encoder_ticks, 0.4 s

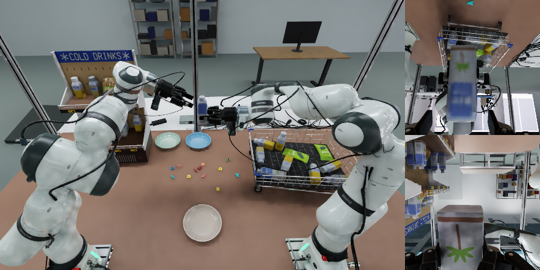R joints 18 2 13 -121 108 116 52, 473 -16 476, 1 100 0, -100 1 1, 49. L joints 69 -39 -73 -104 -101 90 -89, 474 27 550, -1 -88 -47, 100 -1 0, 76. Camera -361 8 996, 79 -3 -61, -4 -100 0
2248,2070,2194,673,3274,3362,2643,49,2830,1603,1215,862,895,3067,1033,76

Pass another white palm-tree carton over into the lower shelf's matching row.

2248,2070,2194,673,3274,3362,2643,10,2837,1590,1182,876,880,3098,1023,76
